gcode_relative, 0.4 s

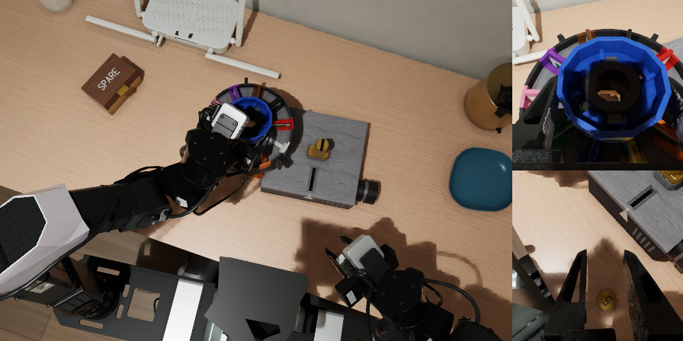R 169 -104 161, 49 62 -61, 78 -63 -1, 27. L 346 89 183, 83 -31 -46, -36 -93 -1, 79. Camera 99 21 929, 22 5 -98, 21 -98 0

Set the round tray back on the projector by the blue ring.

T2 G91 G1 X-0.7 Y-32.5 Z16.3 A0.0 B-0.1 C-15.9 S38.0
